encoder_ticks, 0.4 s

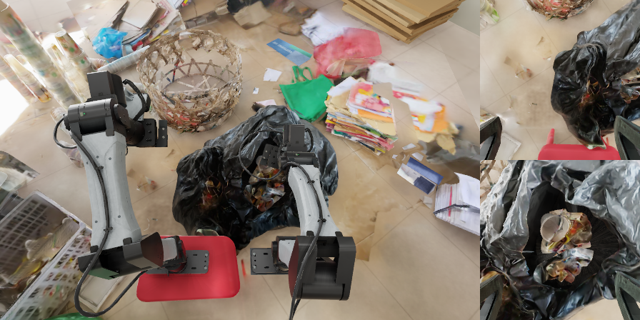R joints -2 68 48 -38 -2 15, 304 -175 384, 54 2 -84, -24 -96 -17, 98. L joints 13 78 101 -85 5 11, 275 219 559, 48 2 -88, 2 -100 -1, 98. Camera -110 -32 1089, 51 0 -86, -1 -100 0
2028,2821,2599,1620,2026,2224,98,2199,2934,3194,1081,2105,2168,98

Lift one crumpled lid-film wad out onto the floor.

2081,2858,2467,1808,2071,2362,98,2199,2934,3194,1081,2105,2168,98
